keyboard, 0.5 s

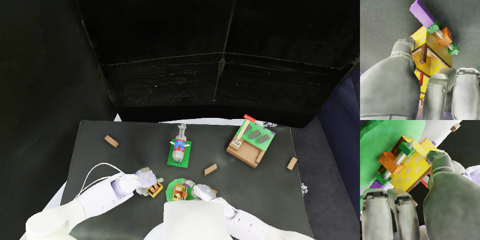R 25 1239 263, -80 60 3, -10 -8 -99, 65, tips -49 -66 199, -48 -144 197, -18 -81 94, 4 -77 91, 19 -89 78. L -127 1237 300, 0 100 0, 68 0 73, 65, tips -52 65 198, -51 144 197, -19 77 97, 5 76 97, 19 85 80. Camera 1285, 1 88 48, 100 -1 0

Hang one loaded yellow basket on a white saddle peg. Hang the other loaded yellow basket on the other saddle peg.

R> d1 r11 x17 L> r24 x16
